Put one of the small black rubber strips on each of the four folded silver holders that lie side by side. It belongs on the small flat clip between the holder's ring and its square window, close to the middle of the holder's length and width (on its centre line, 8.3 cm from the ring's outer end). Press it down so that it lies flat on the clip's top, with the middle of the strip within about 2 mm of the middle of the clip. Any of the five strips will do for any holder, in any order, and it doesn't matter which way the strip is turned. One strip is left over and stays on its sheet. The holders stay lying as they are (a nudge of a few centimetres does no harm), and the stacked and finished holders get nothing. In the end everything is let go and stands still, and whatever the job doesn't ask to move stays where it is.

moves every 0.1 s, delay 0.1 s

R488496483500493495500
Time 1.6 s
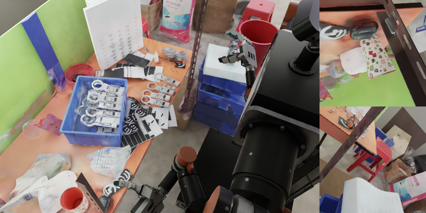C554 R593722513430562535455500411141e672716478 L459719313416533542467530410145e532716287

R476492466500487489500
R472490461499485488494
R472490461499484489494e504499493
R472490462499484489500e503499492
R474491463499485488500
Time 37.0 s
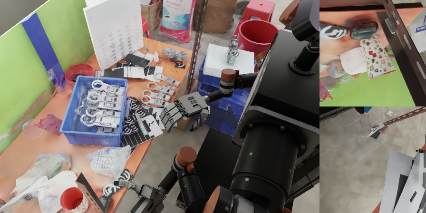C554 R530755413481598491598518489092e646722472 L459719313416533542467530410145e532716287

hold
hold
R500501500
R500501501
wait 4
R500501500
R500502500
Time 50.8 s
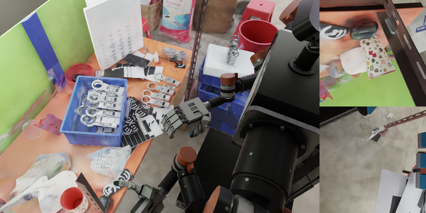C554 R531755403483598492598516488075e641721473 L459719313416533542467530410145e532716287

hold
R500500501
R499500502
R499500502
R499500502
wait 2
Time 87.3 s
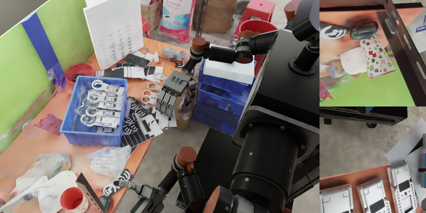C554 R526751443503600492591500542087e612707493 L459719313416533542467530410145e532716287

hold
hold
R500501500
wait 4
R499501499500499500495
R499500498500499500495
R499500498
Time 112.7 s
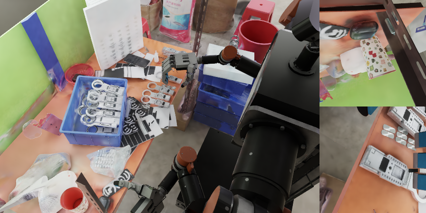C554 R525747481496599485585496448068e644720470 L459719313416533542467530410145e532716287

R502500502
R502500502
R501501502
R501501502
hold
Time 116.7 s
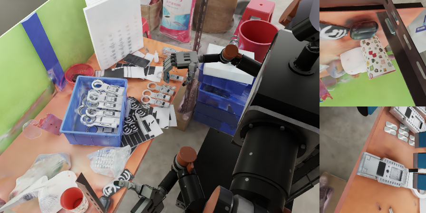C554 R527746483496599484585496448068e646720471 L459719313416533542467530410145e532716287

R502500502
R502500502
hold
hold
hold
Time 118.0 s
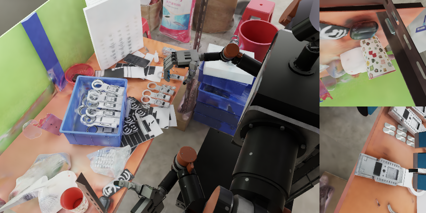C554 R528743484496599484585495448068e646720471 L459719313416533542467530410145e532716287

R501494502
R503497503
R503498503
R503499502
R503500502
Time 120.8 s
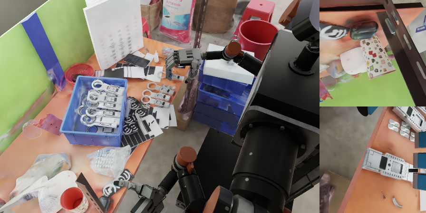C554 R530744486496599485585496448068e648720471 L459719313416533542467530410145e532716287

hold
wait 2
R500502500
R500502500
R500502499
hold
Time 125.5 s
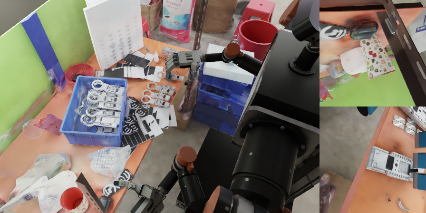C554 R530748486496599485585496448068e649720473 L459719313416533542467530410145e532716287

hold
hold
R500501500
hold
R500502500
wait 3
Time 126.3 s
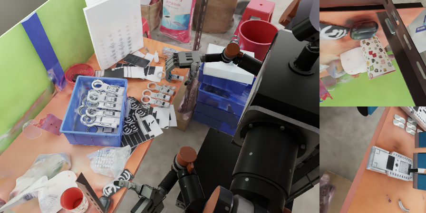C554 R530748486495599484585496448068e649720473 L459719313416533542467530410145e532716287

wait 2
R502501500500500500508
R504501500500500500508
R504501500500500500505
R504500500
R503500500
R503501500500500500509
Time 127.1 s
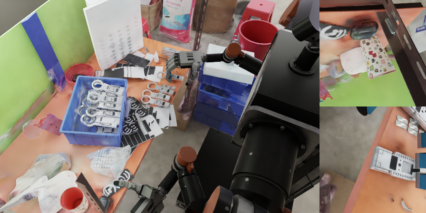C554 R532748486495599485585496448074e650720473 L459719313416533542467530410145e532716287

R503501500500500500508
R503501500500500500505
R502501501
R502501501
R503501500
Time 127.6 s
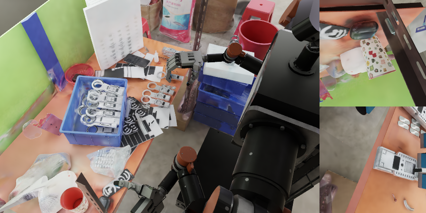C554 R533748486495599484585496448080e652720473 L459719313416533542467530410145e532716287

R503501500500500500509
R503501500500500500509
R503501500500500500505
R502501500
R502501500
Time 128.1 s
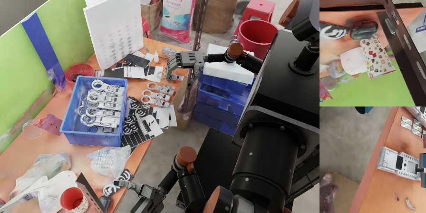C554 R534748486495599485585496448086e653720473 L459719313416533542467530410145e532716287

R503501500
R502501500
hold
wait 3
R501498500
R501495500
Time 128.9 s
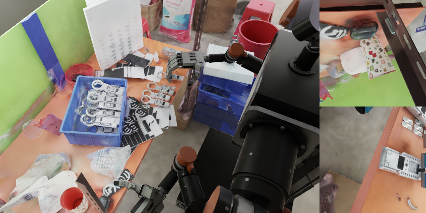C554 R535748486495599485586496448087e654720473 L459719313416533542467530410145e532716287

R500495498
R500496496
R500498497
R500500498
R500500498
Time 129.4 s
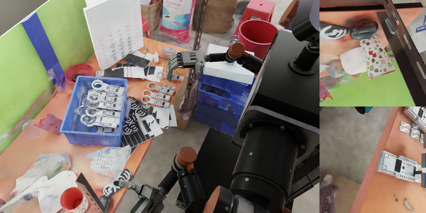C554 R535746485495599485586496448088e653720471 L459719313416533542467530410145e532716287

R500500498
R500501497
R500501497
hold
hold
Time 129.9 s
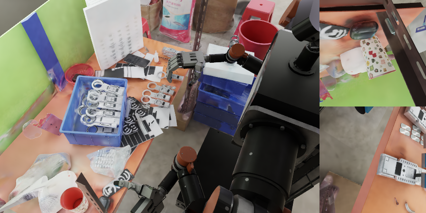C554 R535746484495599485585496448088e654720471 L459719313416533542467530410145e532716287

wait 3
R500501500
R500502500
R500503500
R500503500
R500502500
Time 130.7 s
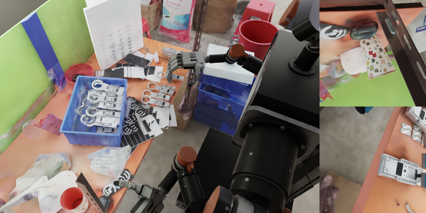C554 R535747484495599485585496448088e654720471 L459719313416533542467530410145e532716287

R500502500
R500502500
R500502500
R500502500
hold
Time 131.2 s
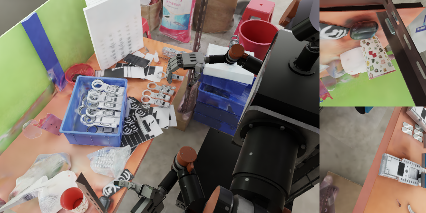C554 R535748484495599485585496448088e654720471 L459719313416533542467530410145e532716287

hold
hold
hold
R501501500
R500502500
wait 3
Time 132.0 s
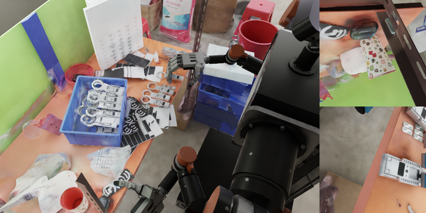C554 R535748484495599485585497448087e654720471 L459719313416533542467530410145e532716287

hold
R501497500
R501493500
R500489498
R499488496500499500500
R498487496
R498488495500497500500
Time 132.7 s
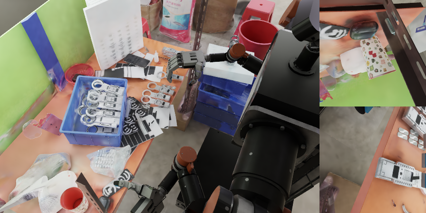C554 R535743482496599484586496449088e652720469 L459719313416533542467530410145e532716287

R498489492500496500500
R498489492501496500500
R498488492500496500500
R498492495e493499495
R497495494501497501500e493499495
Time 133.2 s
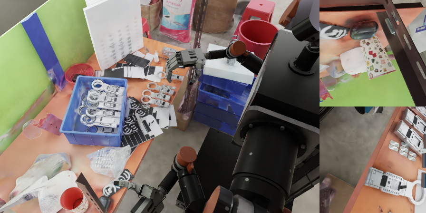C554 R534738478497599484589496455088e649720470 L459719313416533542467530410145e532716287

R497495489500495500500
R497495488500495500500
R496494488500495500500
R498496492500496500500
R497499492500496501500
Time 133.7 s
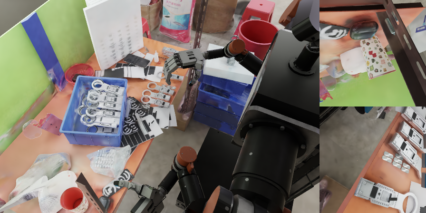C554 R533735473498599484593496463088e645720470 L459719313416533542467530410145e532716287

R496500488500495500500
R496500487500494500500
R496499487501494500500
R496499489501495500500e491499499
R496499489500495500500
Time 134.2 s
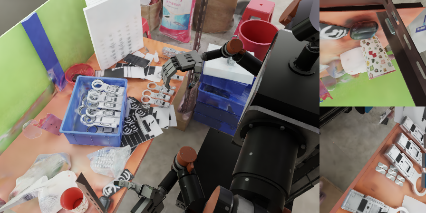C554 R531736466500599485596496473088e642720472 L459719313416533542467530410145e532716287

R496500487499494500500
R495500487500494500500
R495500488500494500500
R495500487500494501500
R497500491500496500500
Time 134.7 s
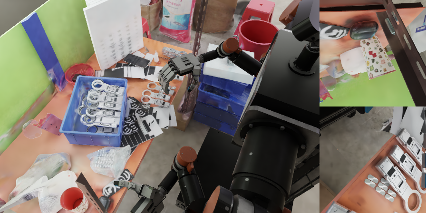C554 R529736459501599485599496483088e637719473 L459719313416533542467530410145e532716287

R497499491500496500500
R495499488501495500500
R494500487500494500500e487497498
R494500487500494500500
R495499487500494500500
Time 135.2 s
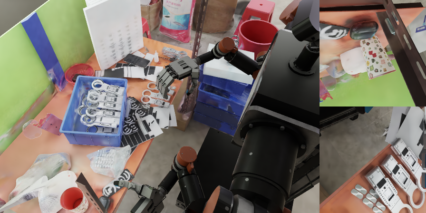C554 R527736454503599485600496492088e633718473 L459719313416533542467530410145e532716287

R496499490500495501500
R495499491500495501500
R495500488500495500500
R494500487500494500500
R494500487500494500500
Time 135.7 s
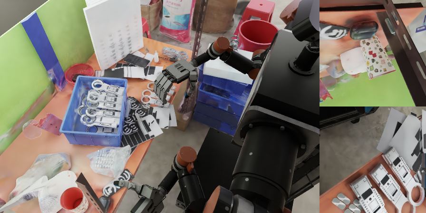C554 R524736447504599486600497503088e627716475 L459719313416533542467530410145e532716287

R494500488500494500500
R496500491500496500500
R496501491500496500500
R495503489500495500500
R494504489500495500500
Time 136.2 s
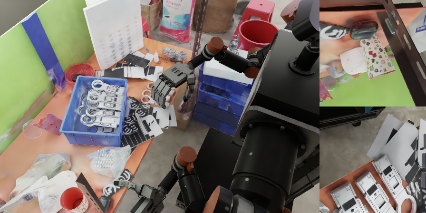C554 R521737441505599486599496513089e621714476 L459719313416533542467530410145e532716287

R494504488500494500500
R494503488500494500500
R496502493500497500500
R496503493500497500500
R495505491500496501500
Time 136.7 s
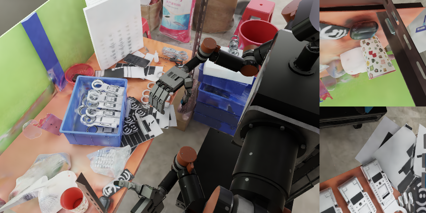C554 R519739436507599487598496520089e616711477 L459719313416533542467530410145e532716287

R495505491500496500500
R496505492500496500500e490495507
R496504493500497500500e491495507
R496505495500497500500
R497502496
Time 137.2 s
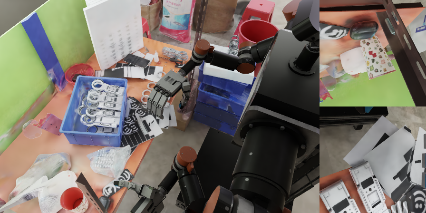C554 R517742432507599487596497528089e611708478 L459719313416533542467530410145e532716287

R498502496500498500500
R498504495
R497503496500498500500
R498503497
R498502497500499500500
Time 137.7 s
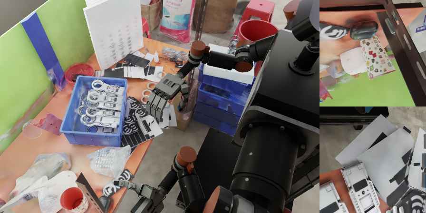C554 R516743430507599488595497531089e607706479 L459719313416533542467530410145e532716287

R498502497
R498502497500498500500
R499502497e495497507
R499501498e497498506
R499503499
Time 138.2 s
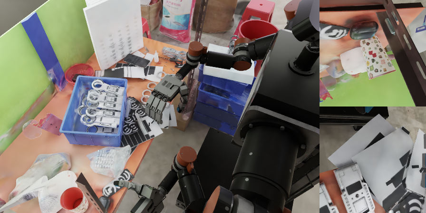C554 R515745428508599488594497533089e605704479 L459719313416533542467530410145e532716287

R498502498500499500500
R499501499
R499500499
R499501499
R499502498500499500500
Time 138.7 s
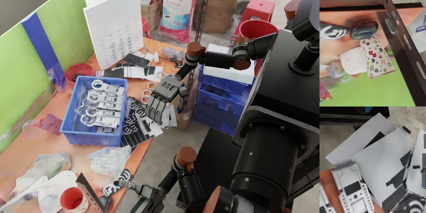C554 R514745428508599488594497534089e604703479 L459719313416533542467530410145e532716287

R499502498
R499501499
R499501499500499500500
R499501499
R498501499
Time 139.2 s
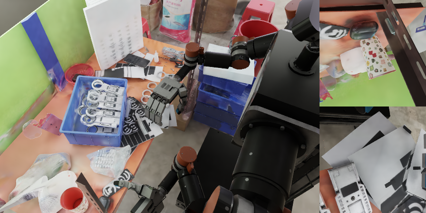C554 R514746427508599488594497535089e602702479 L459719313416533542467530410145e532716287

R499501499
hold
Re499499505
Re499499505
hold
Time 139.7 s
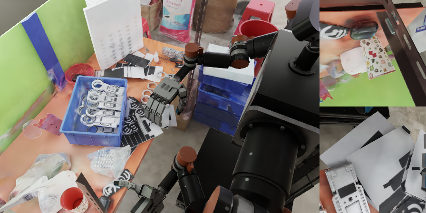C554 R514747426508599488594497535089e602702480 L459719313416533542467530410145e532716287

hold
hold
hold
hold
hold
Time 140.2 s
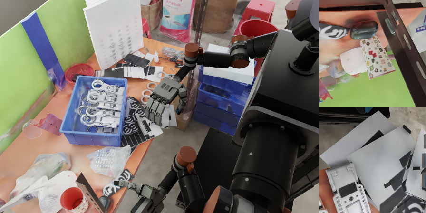C554 R514747426508599488594497535089e602702480 L459719313416533542467530410145e532716287

R500501499
R501501499
R501502499
R501503499
R502502499
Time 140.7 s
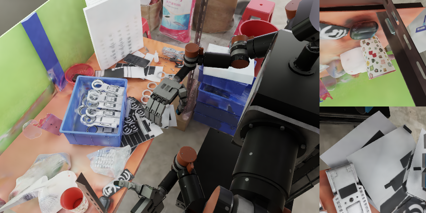C554 R514747426508599488594497535089e602702480 L459719313416533542467530410145e532716287

hold
R500502500
R500503500
R500502499
R500502499
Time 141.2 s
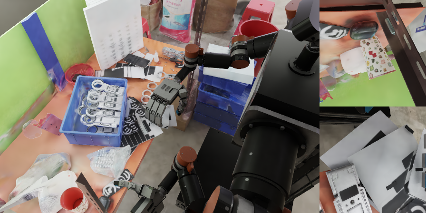C554 R514748426508599488594497535089e602702480 L459719313416533542467530410145e532716287

hold
hold
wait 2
R500501500
R501502500
R501502500
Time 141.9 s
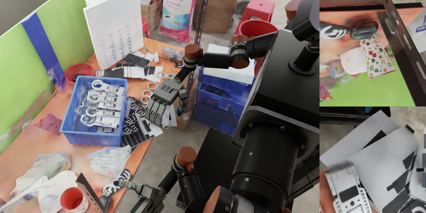C554 R514749426508599488594497535089e602702480 L459719313416533542467530410145e532716287

R500502500
R500503500
R500503500
hold
hold
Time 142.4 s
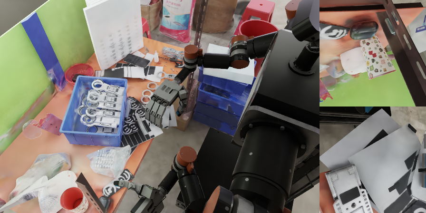C554 R514750426508599488594497535089e602702480 L459719313416533542467530410145e532716287

hold
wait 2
R500501500
R500502500
hold
hold
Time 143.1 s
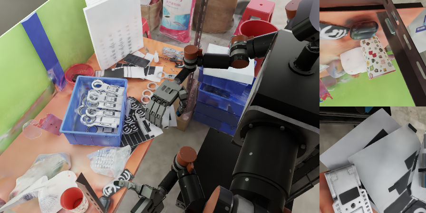C554 R514750426508599488594497535089e601702480 L459719313416533542467530410145e532716287

hold
hold
R500501500501499501500
R500502500
hold
hold
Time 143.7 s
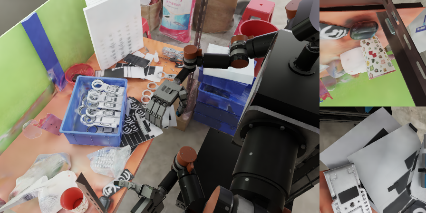C554 R514750426507599489593498536088e601701480 L459719313416533542467530410145e532716287

R499501498500500500494
R498501496500500500494
R498500496
R498500497
R499500498
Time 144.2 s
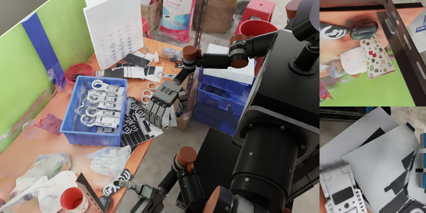C554 R513750424506599489593498536082e600700479 L459719313416533542467530410145e532716287

R499501498500500500494
R498501497500500500494
R498500497
R499501498
R499501498
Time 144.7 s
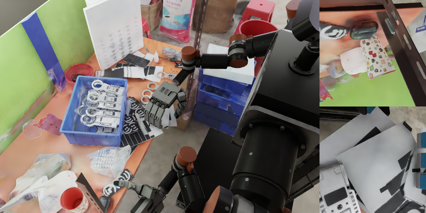C554 R512750423506599489593498536075e599699478 L459719313416533542467530410145e532716287

R499501498
hold
R499500499500500500494
R499500498500500500494
R499499498
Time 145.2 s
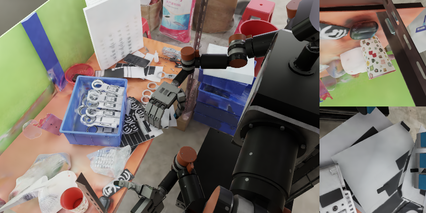C554 R512750422506599489593498536069e598698478 L459719313416533542467530410145e532716287

R499500498
R499500498
R499501498
R498501498
R498500499
